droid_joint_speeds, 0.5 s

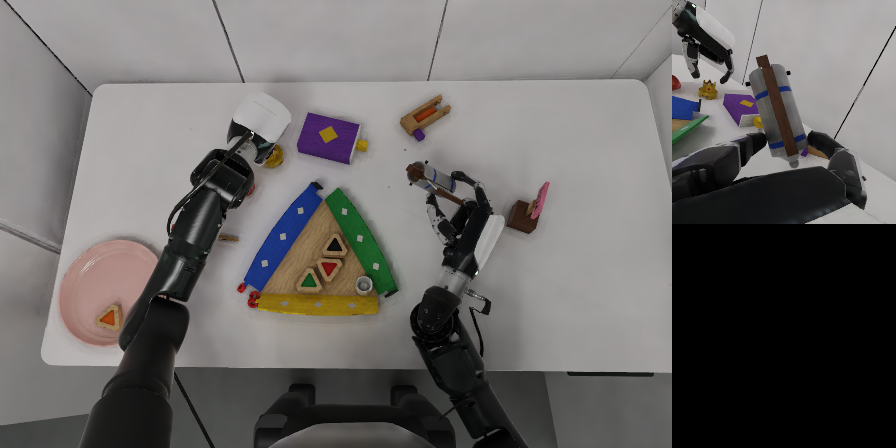R joints 0 -4 25 -6 -8 16 -53, 455 -170 113, 84 54 -11, 54 -78 32, 40, tips -12 123 171, -10 186 169, -14 119 104, -35 126 109, -55 129 107. L joints -39 18 -24 15 77 -7 -43, 575 139 57, 14 21 -97, 84 -54 0, 48, tips 3 116 176, 2 186 172, 10 120 106, 31 124 110, 49 127 105. Camera 150 -7 849, 32 2 -95, -2 -100 -3

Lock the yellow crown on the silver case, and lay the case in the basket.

[0.00, 0.00, 0.00, 0.00, 0.00, 0.00, 0.00, 1.00, 0.000, 0.002, 0.000, 0.000, 0.000, 0.000, 0.000, 0.000, 0.000, 0.000, 0.000, 0.000, 0.000, 0.000, 0.000, 0.00, 0.03, -0.05, -0.01, -0.04, 0.04, 0.01, 0.43, 0.000, 0.000, 0.000, 0.000, 0.000, 0.000, 0.000, 0.000, 0.000, 0.000, 0.000, 0.000, 0.000, 0.000, 0.000]
